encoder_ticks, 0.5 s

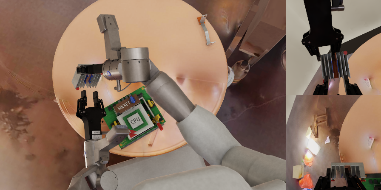R joints 19 -7 -26 -81 78 50 -52, 469 96 257, 36 52 -78, -5 -82 -57, 29. L joints -15 32 85 -81 -6 -1 66, 403 107 221, 98 -18 -4, -16 -76 -62, 32. Camera 113 32 1304, 22 -7 -97, -30 -95 0
2268,1963,1751,1125,2934,2618,1454,29,1881,2416,3012,1122,1980,2038,2803,32

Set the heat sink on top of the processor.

2268,1946,1760,1123,3015,2570,1395,15,1907,2414,2973,1121,2006,2041,2781,34
